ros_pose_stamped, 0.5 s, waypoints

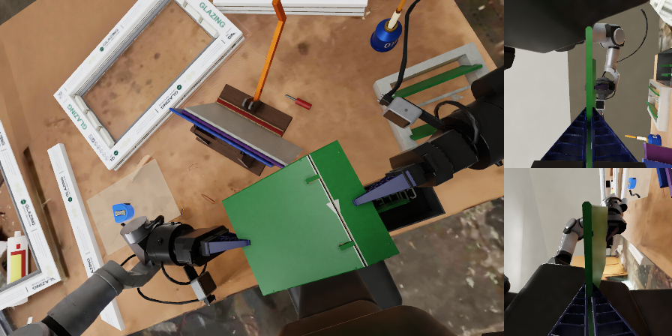R 212 -140 278, -4 100 2, 0 2 -100, 7. L 210 66 226, -32 -91 28, 1 -30 -95, 7. Camera 258 -78 692, 16 17 -97, -39 -89 -22
right_pose: {position: {x: 0.2120, y: -0.1399, z: 0.2782}, orientation: {x: -0.699, y: -0.013, z: 0.012, w: 0.715}}
right_gripper: {position: 0.0068}
left_pose: {position: {x: 0.2097, y: 0.0663, z: 0.2261}, orientation: {x: -0.133, y: -0.586, z: 0.795, w: 0.090}}
left_gripper: {position: 0.0070}

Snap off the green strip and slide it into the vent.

right_pose: {position: {x: 0.2120, y: -0.1563, z: 0.2734}, orientation: {x: -0.667, y: -0.012, z: 0.013, w: 0.745}}
right_gripper: {position: 0.0000}
left_pose: {position: {x: 0.2103, y: 0.0660, z: 0.2252}, orientation: {x: -0.132, y: -0.586, z: 0.794, w: 0.090}}
left_gripper: {position: 0.0000}
